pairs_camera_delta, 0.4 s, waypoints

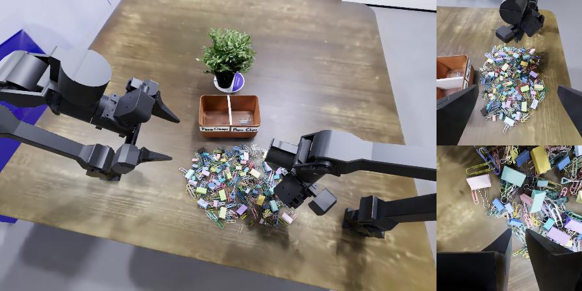R 216 121 596, 5 46 89, -62 -69 39, 14. L -102 -16 436, 77 33 54, -9 90 -43, 86. Camera 675, -1 -44 -90

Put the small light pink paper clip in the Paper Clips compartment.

R: position x=+30 y=+80 z=+7 rotation rx=+0.1 ry=-3.5 rz=-7.4 grip=+1 | L: position x=+0 y=+0 z=+0 rotation rx=+0.0 ry=+0.0 rz=+0.1
